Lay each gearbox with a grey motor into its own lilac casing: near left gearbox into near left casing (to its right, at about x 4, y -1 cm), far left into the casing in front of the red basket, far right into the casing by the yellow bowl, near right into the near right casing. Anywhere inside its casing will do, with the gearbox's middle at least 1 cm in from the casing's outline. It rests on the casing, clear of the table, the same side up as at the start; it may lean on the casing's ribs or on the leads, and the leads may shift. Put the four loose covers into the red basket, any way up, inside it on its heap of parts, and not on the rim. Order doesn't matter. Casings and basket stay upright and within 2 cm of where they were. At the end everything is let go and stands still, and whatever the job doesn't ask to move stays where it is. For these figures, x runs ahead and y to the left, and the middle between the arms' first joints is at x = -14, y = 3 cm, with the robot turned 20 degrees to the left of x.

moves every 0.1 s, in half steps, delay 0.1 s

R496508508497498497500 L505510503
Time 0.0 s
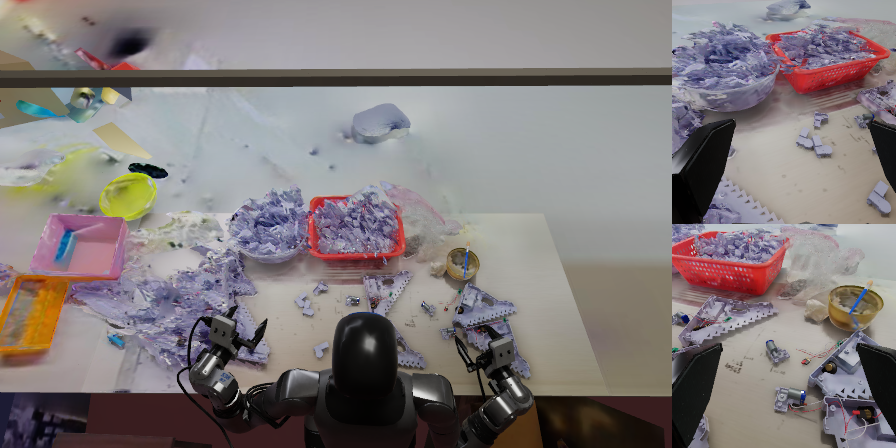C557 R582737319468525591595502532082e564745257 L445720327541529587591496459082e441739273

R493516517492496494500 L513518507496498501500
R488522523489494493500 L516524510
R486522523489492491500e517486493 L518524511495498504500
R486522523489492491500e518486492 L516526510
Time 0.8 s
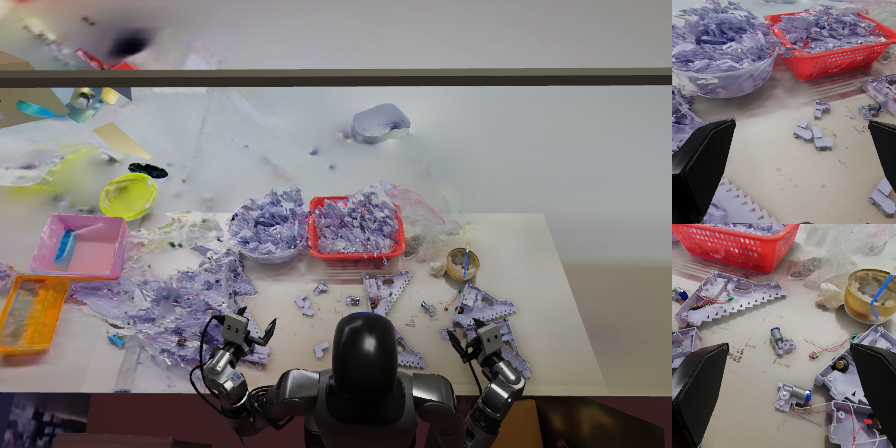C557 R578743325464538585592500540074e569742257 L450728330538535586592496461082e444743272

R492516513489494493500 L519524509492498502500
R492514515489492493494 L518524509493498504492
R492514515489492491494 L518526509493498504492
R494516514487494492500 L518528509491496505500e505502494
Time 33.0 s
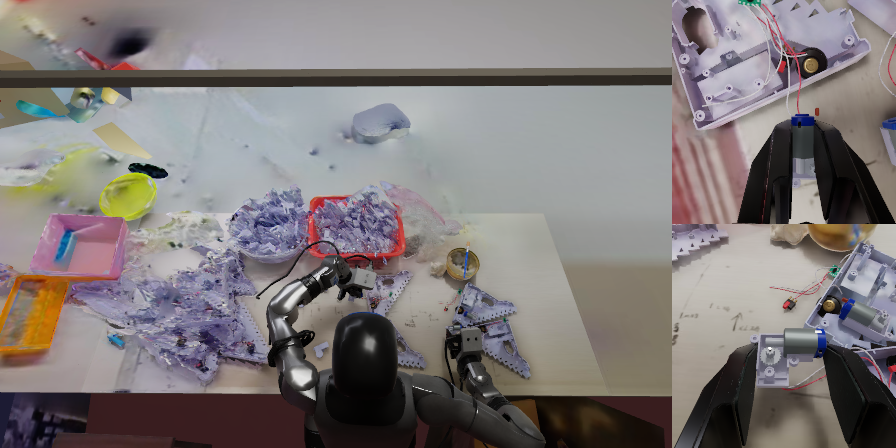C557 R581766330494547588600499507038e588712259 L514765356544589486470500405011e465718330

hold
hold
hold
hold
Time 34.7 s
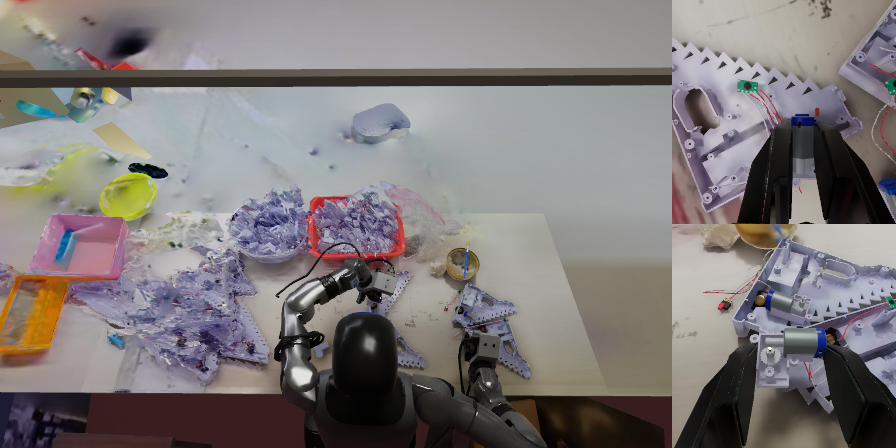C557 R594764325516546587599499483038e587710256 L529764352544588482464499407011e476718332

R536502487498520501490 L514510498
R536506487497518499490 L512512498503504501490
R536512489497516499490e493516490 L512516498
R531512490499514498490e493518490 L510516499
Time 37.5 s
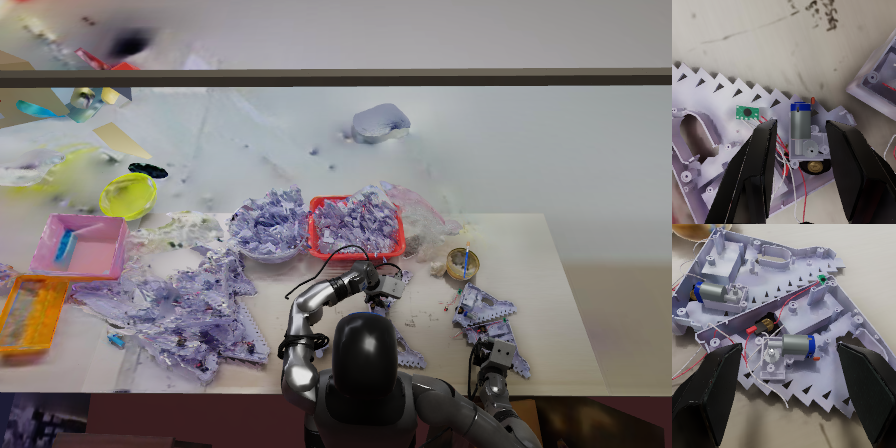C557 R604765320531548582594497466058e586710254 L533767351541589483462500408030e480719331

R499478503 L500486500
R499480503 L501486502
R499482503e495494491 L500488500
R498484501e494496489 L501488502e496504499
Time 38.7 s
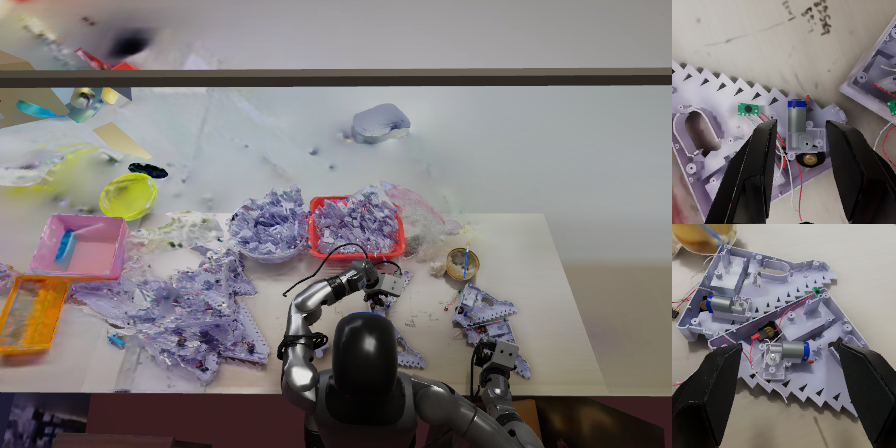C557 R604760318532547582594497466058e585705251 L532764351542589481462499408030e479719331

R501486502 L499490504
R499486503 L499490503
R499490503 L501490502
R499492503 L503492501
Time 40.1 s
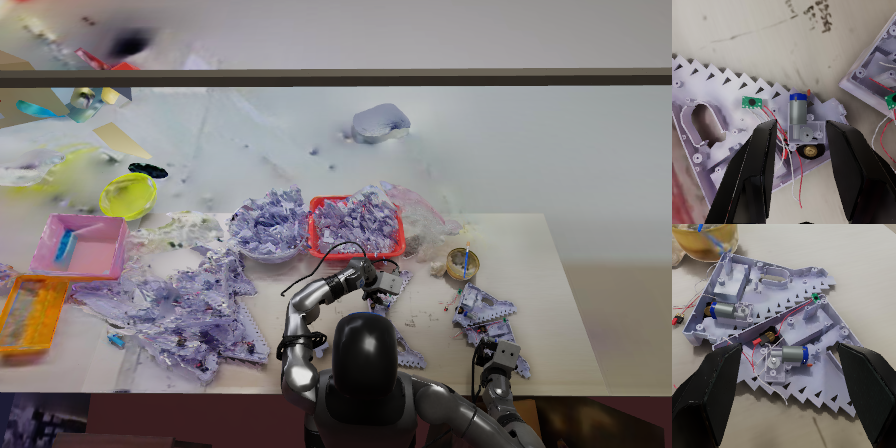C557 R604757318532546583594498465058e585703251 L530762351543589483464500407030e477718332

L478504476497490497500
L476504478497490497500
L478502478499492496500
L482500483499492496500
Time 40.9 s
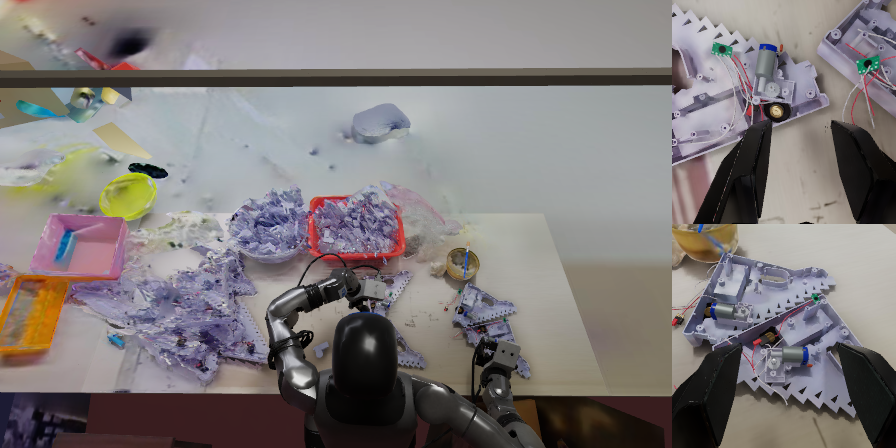C557 R604757318532546583594498465058e585703251 L520763347547588489478500402036e464721329

L480500483498486494500
L480500483498486494500
L477502482498486494500
L474502483499484496500
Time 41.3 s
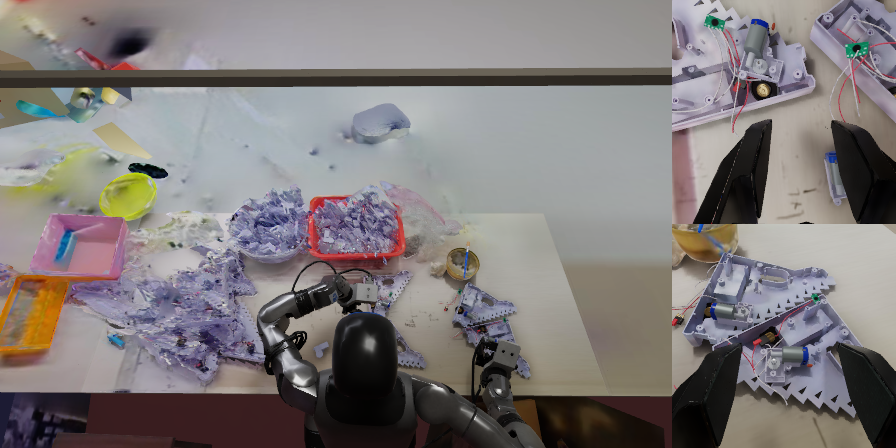C557 R604757318532546583594498465058e585703251 L516764344550586494487500401036e458723326

L478502484499486496500
L479500486499486496500
L486500488499492496500
L488502487499494496506
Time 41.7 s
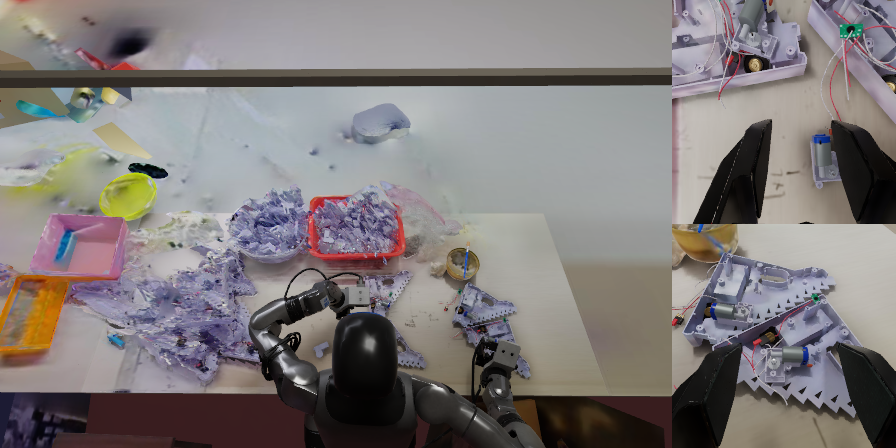C557 R604757318532546583594498465058e585703251 L511764342552585498496500400036e453724322

L486502488499494496506
L484504488499494498500
L486502488499496498500
L488502489499496498500
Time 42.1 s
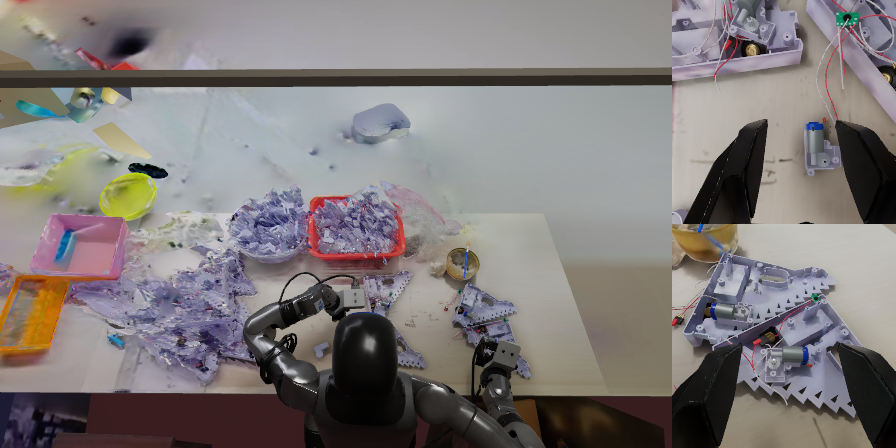C557 R604757318532546583594498465058e585703251 L509764341553585500500501400042e450725320

L488504489
L490504488497496499500
L491504490
L491504490497496499500
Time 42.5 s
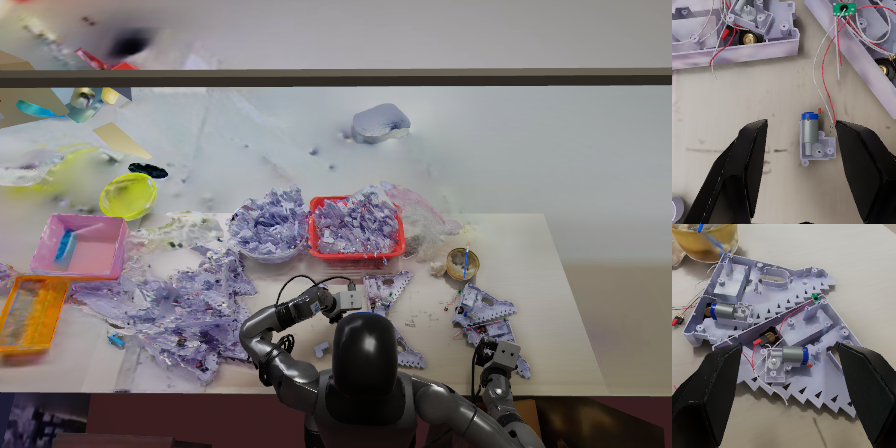C557 R604757318532546583594498465058e585703251 L507764340554584502502501400042e448725318

L491504492e494512487
L493504490
L492504494499496498500
L491502497
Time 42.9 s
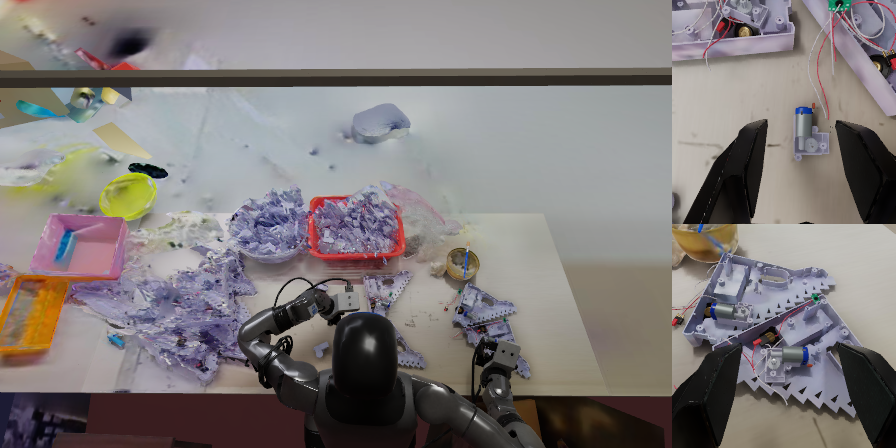C557 R604757318532546583594498465058e585703251 L506764339555584502504499400042e447726316

L490504495
L491504492
L493504492498498501500
L493504492
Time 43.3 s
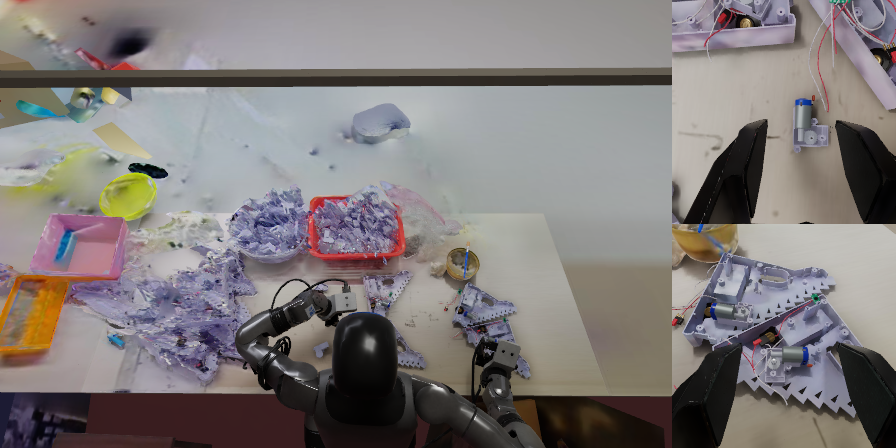C557 R604757318532546583594498465058e585703251 L504764338555584503505500400042e445726315

L491506492497496499500
L491506490
L495504491
L499502492
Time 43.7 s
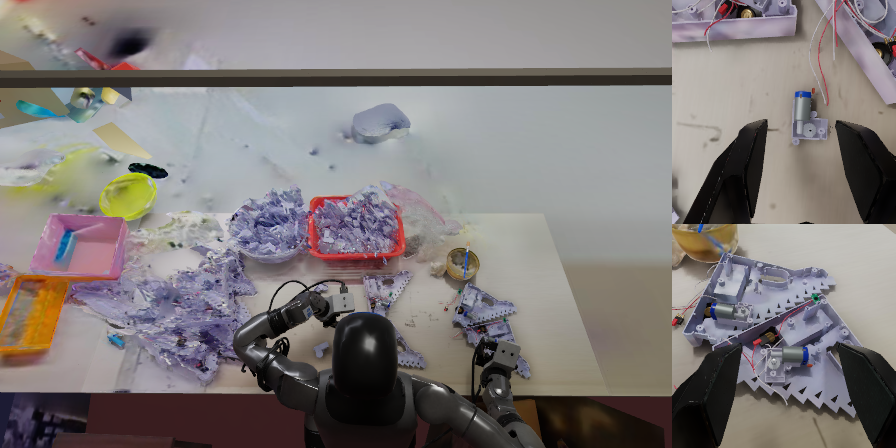C557 R604757318532546583594498465058e585703251 L502764338555584504507500400042e444726314

L500504494
L500504494
L498506494
L498506494
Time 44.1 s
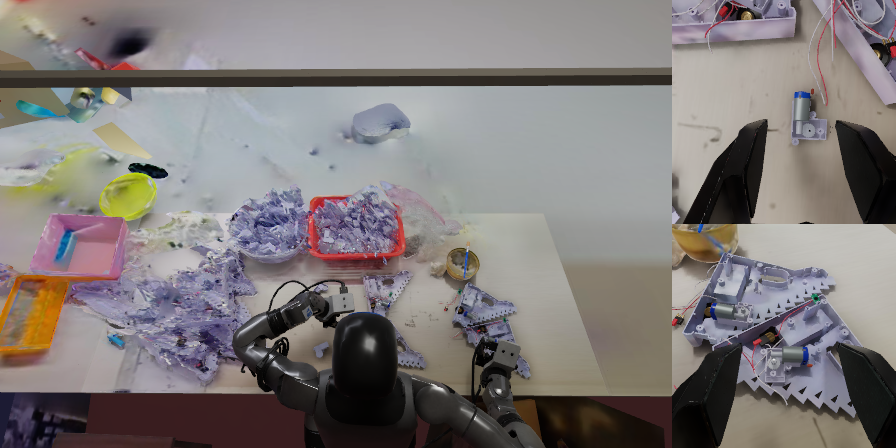C557 R604757318532546583594498465058e585703251 L502764338555584504507500400042e444726313

L501504496
hold
hold
hold
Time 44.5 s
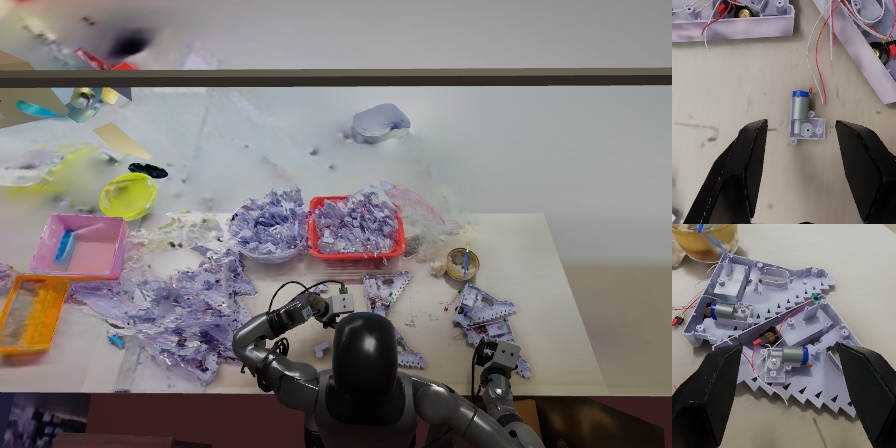C557 R604757318532546583594498465058e585703251 L502764337555583504507499400042e444726313

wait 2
L508510499
L515518501
L518526503
L511522507503500503500
L508526506
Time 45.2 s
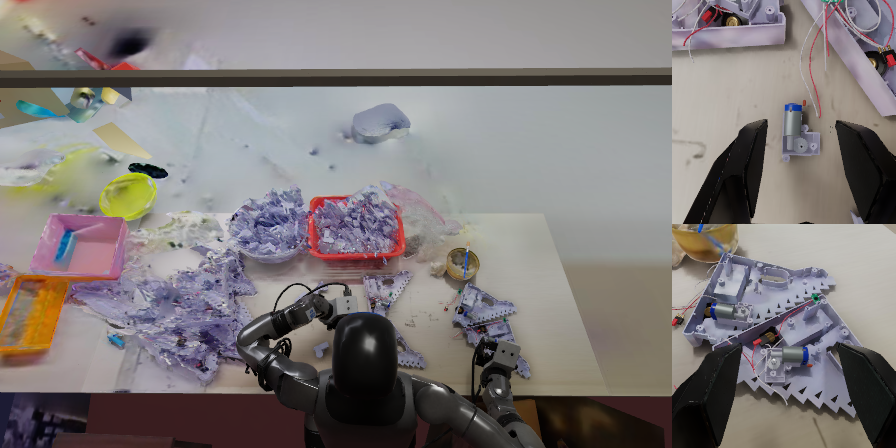C557 R604757318532546583594498465058e585703251 L506767336556583502506498400042e446729314

L509528508
L509522508
L504518507
L504518505
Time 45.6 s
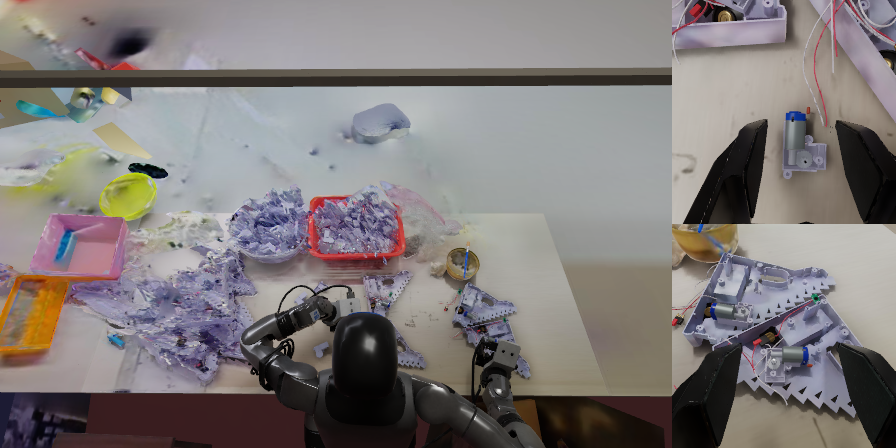C557 R604757318532546583594498465058e585703251 L507771337555583502506498400042e448731314

L504518505
L504514505
L499510504
L501506504
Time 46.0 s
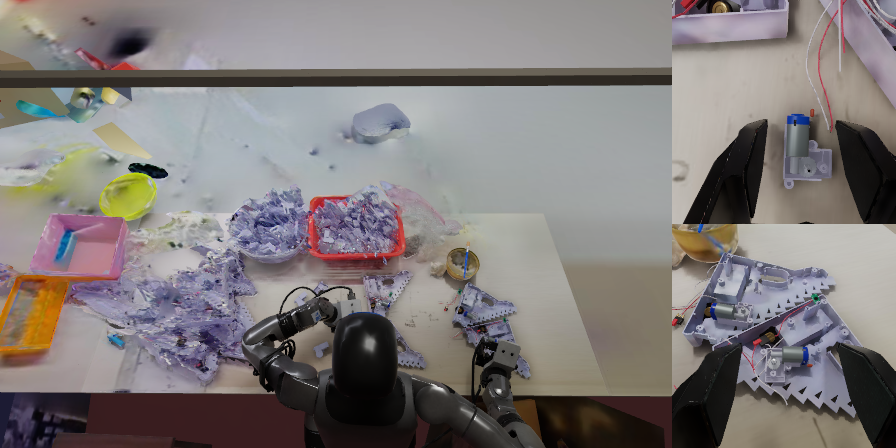C557 R604757318532546583594498465058e585703251 L508774337555584502506498400042e448732314

L499504504
L499502504
L499500504502502499460
L499500503500502500460
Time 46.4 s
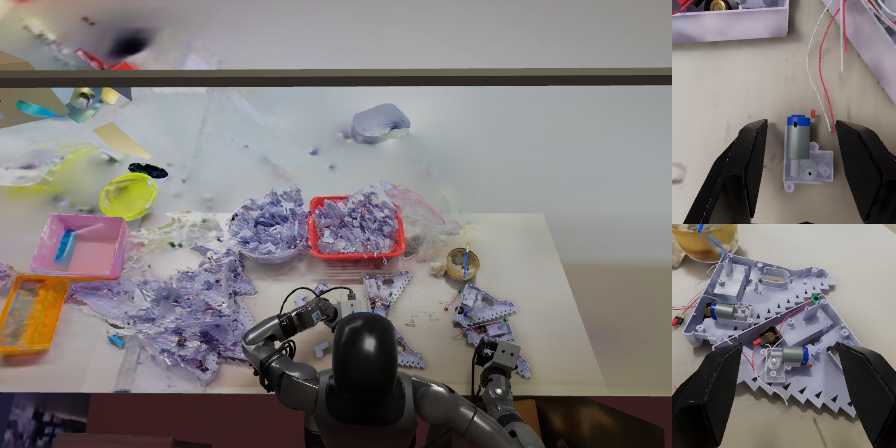C557 R604757318532546583594498465058e585703251 L508774337555583502506499400035e448732314

L499500503500502500473
L499500503501500502490
L499500503503500501490
L499500503503500501490
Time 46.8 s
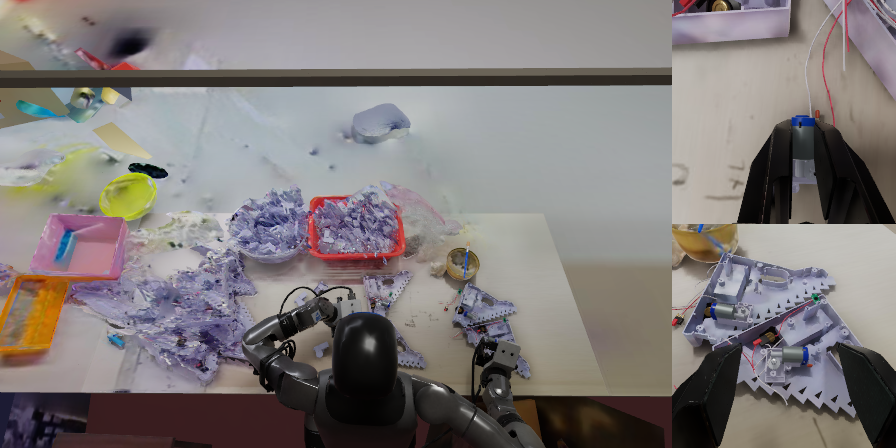C557 R604757318532546583594498465058e585703251 L508775337555583502506499400011e448732314

L502488499
L501476497
L503468497
L506464494
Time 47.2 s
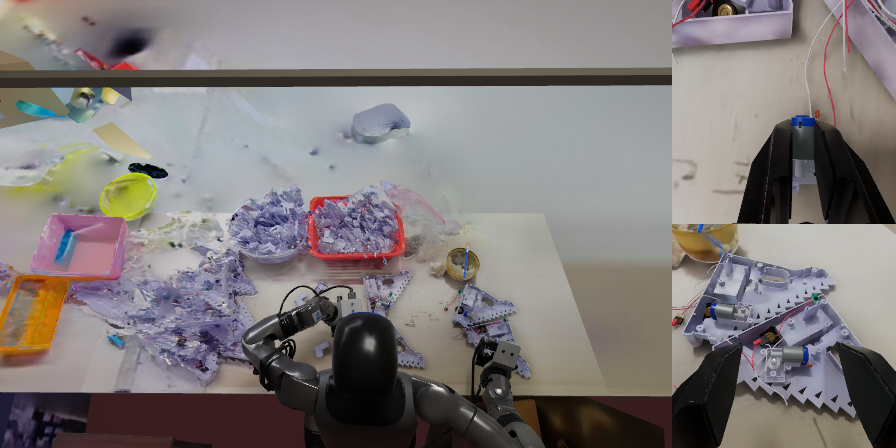C557 R604757318532546583594498465058e585703251 L508773338554584504506501400011e449731315

L510466491
L509466489
L512466490
L508476493
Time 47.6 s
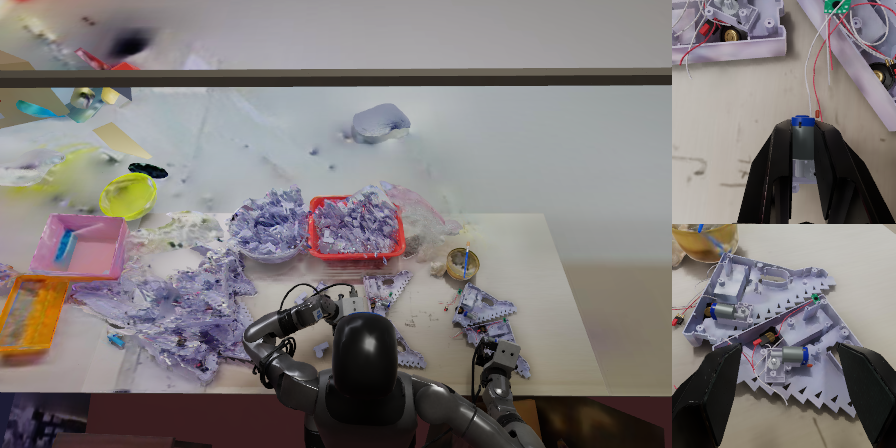C557 R604757318532546583594498465058e585703251 L509767337554584503506501400011e449730316

L505488496
L501496497
L502496499
L502496499
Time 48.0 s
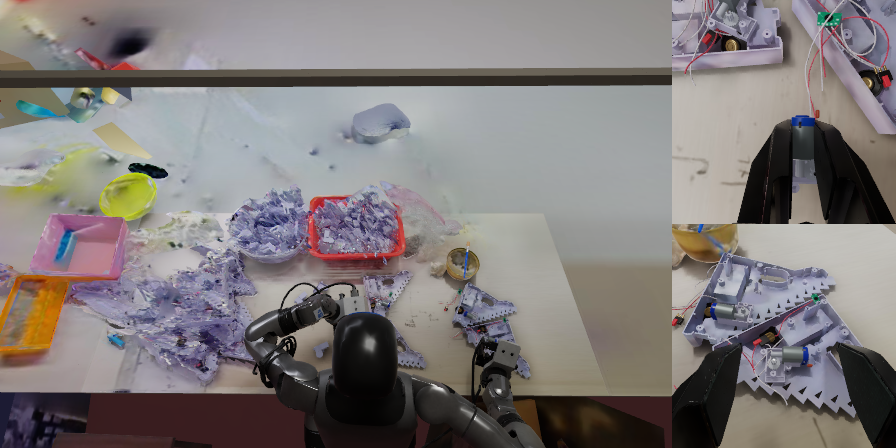C557 R604757318532546583594498465058e585703251 L509765336554584503506500400011e450730317

hold
hold
hold
hold
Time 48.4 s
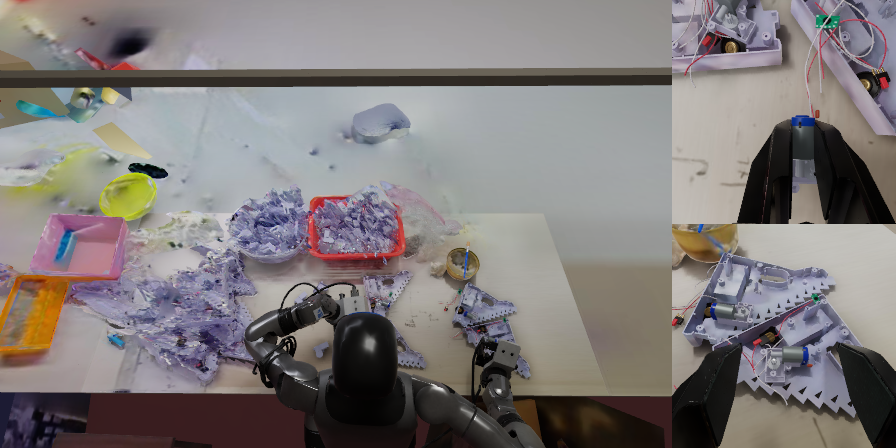C557 R604757318532546583594498465058e585703251 L510765336555584503506500400011e450730317

hold
L510500491500508500490
L518498484500516500490
L526500475498522501490
L526500475497522499490
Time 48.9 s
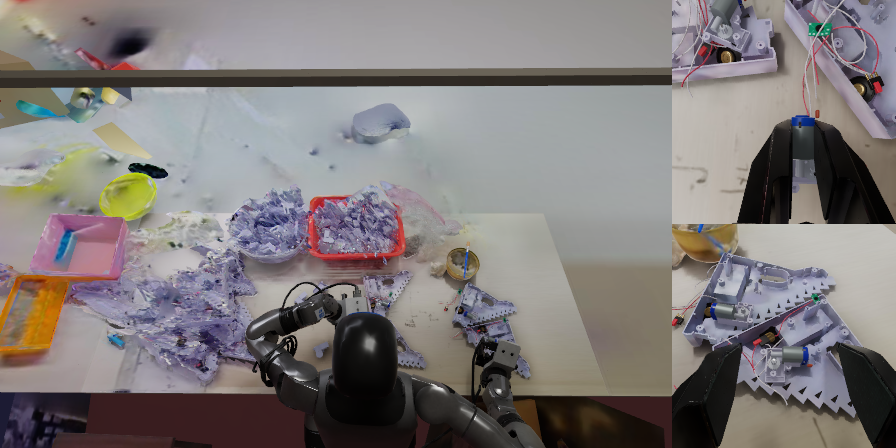C557 R604757318532546583594498465058e585703251 L511764335555584500501500400011e451729318

L524502478500524500490
L524502478500528500490
L523502480500528500490
L522502478500530500490
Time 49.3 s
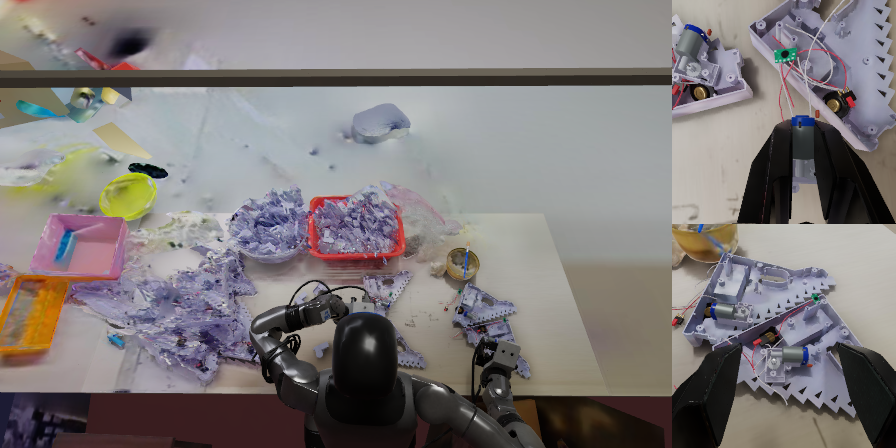C557 R604757318532546583594498465058e585703251 L516763331555583492485500401011e453728321

L522502478500532500490
L519502481500528500490
L519504481501528502490
L521502479501532502490
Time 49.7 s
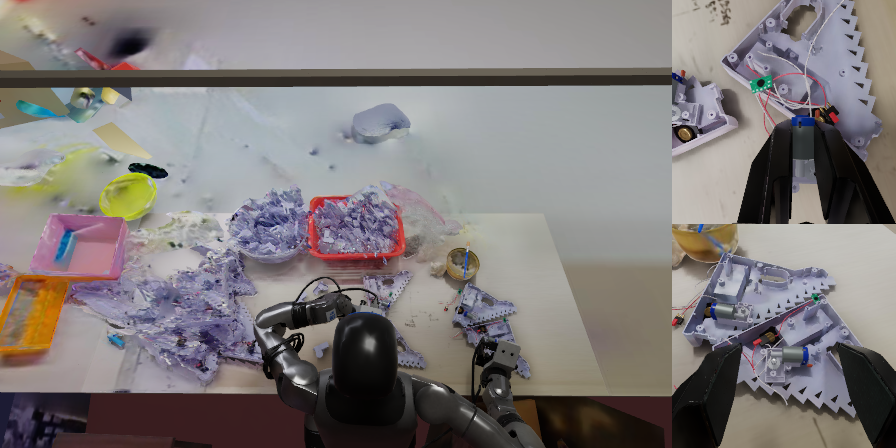C557 R604757318532546583594498465058e585703251 L519763327553583482468500405011e456726324

L518502484500526500490
L518502484500528500490
L519502481500530500490
L516502484501528502490
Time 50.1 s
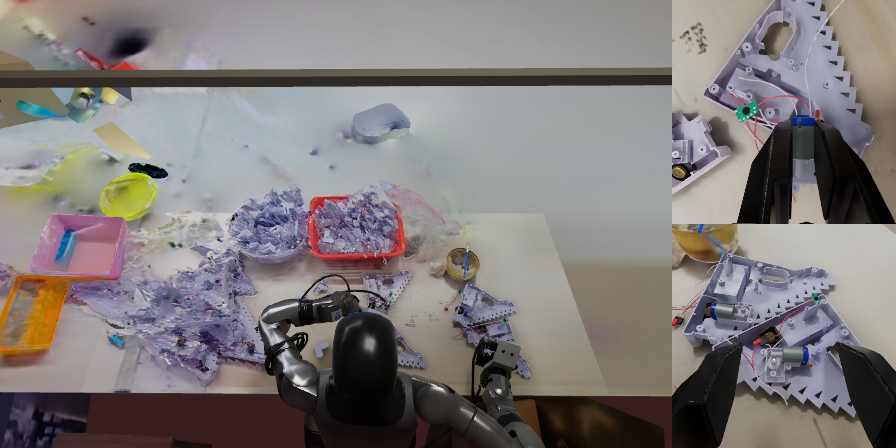C557 R604757318532546583594498465058e585703251 L523763324549583473453499412011e460725326

L516504484501526502490
L520504483500528500490
L520502485502526499490
L518506484502526499490
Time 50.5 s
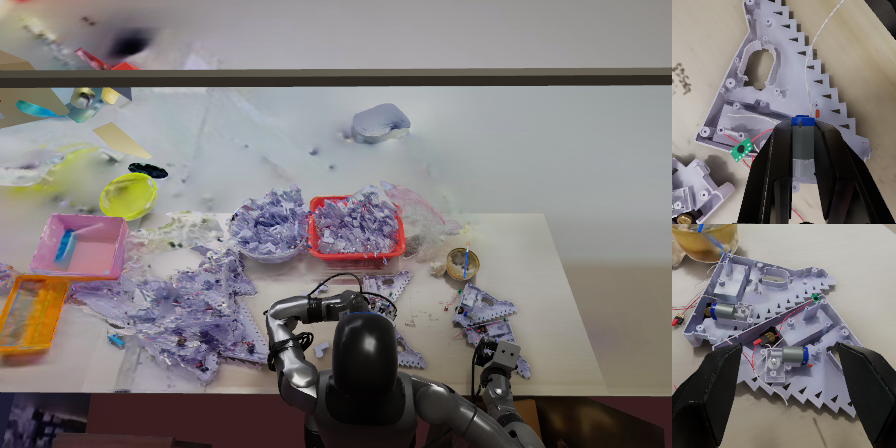C557 R604757318532546583594498465058e585703251 L526763321544583465438499421011e465724328

L519508481503526501490
L521510481500528500490
L520516483501524502490
L517520486501520502490
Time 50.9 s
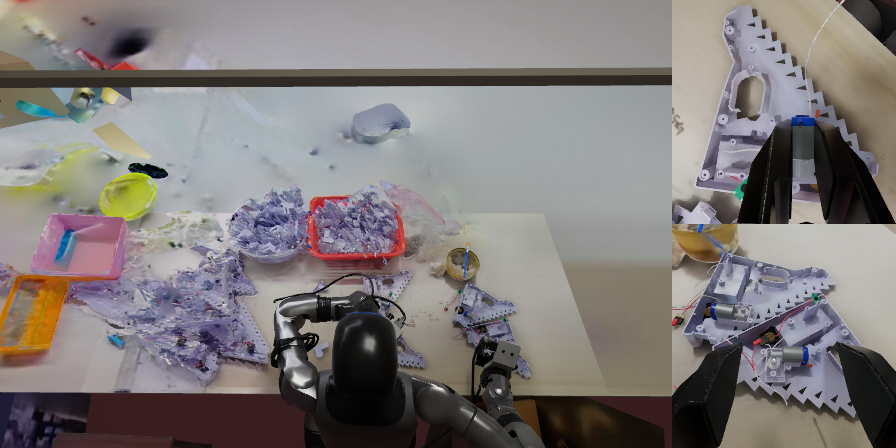C557 R604757318532546583594498465058e585703251 L530764318538582458427499432011e470724329

L513518489503514501490
L508516493502508499490e513516496
L507518496
L507516496
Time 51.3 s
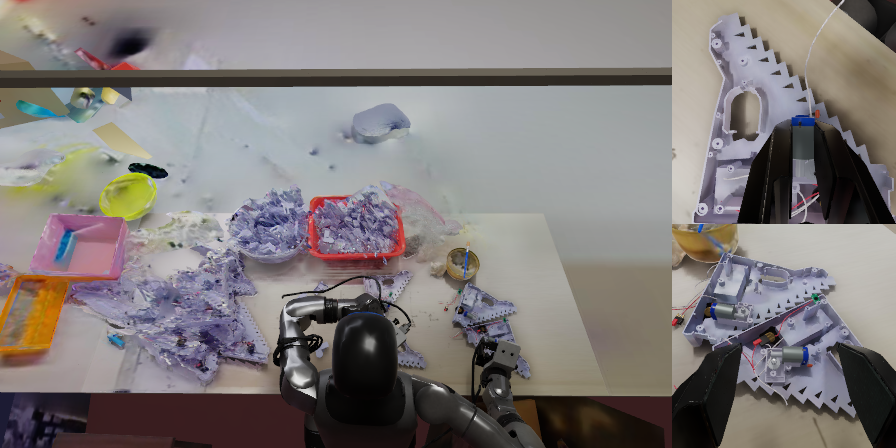C557 R604757318532546583594498465058e585703251 L532767316535583455422499437011e473726329

L506514500
L504512499
L501510497
L501506497502502499520
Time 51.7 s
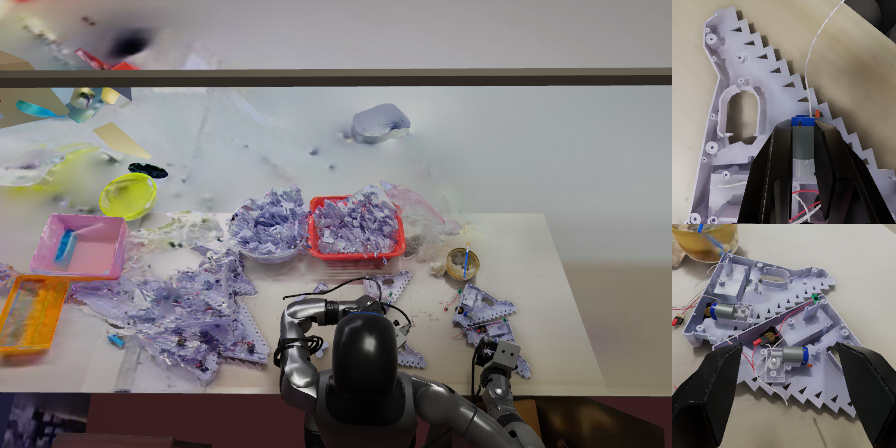C557 R604757318532546583594498465058e585703251 L532769316535583456422499437011e473728328

L501504497500502500520
L501502497500502500515
hold
hold
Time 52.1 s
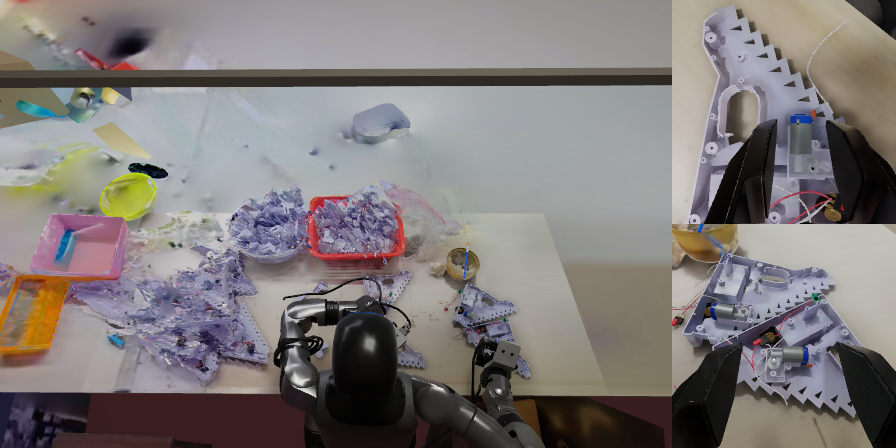C557 R604757318532546583594498465058e585703251 L533769316535583456422499437030e473728328

hold
hold
L499490503
L499478503
L499476503
